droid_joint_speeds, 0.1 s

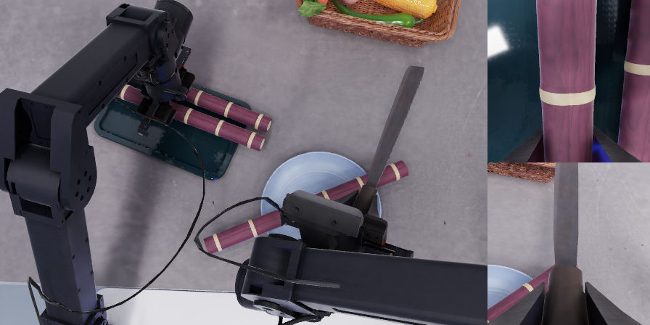R joints 78 104 75 -94 59 111, 194 -94 178, 77 -45 -46, -36 -89 27, 26. L joints -15 121 93 -61 -4 -82, 396 218 42, 1 6 -100, 93 -36 -1, 28. Camera -13 11 852, 36 9 -93, 5 -100 -7

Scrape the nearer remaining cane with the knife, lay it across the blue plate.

[0.00, 0.00, 0.00, 0.00, 0.00, 0.00, 1.00, -0.28, 0.03, 0.28, -0.30, -0.01, -0.49, 1.00]
